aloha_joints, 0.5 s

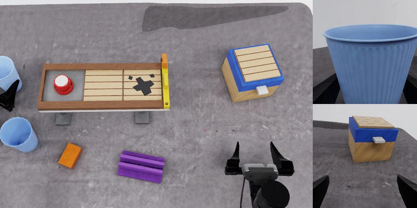R joints 0 1 0 -11 6 -4, 237 -332 112, 97 -13 -21, -11 -99 10, 88. L joints 28 140 65 76 60 1, 514 399 55, 84 -55 2, -55 -84 -2, 72. Camera -13 -14 928, 43 -6 -90, -6 -100 4
[0.492, 2.447, 1.142, 1.325, 1.039, 0.010, 0.82, 0.000, 0.017, 0.007, -0.184, 0.097, -0.074, 1.00]

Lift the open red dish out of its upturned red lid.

[0.492, 2.449, 1.144, 1.332, 1.039, 0.015, 1.00, 0.000, 0.017, 0.007, -0.184, 0.097, -0.074, 1.00]
